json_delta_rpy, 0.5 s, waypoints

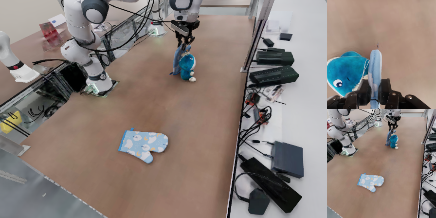R 548 311 245, -28 9 -96, -92 28 29, 10. Camera 879 -595 730, -34 56 -75, 91 41 -11

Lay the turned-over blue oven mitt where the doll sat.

{"arm": {"position": {"x": -31.2, "y": -1.1, "z": 25.9}, "rotation": {"roll": -0.4, "pitch": -3.5, "yaw": 8.2}, "grip": 0.00}}
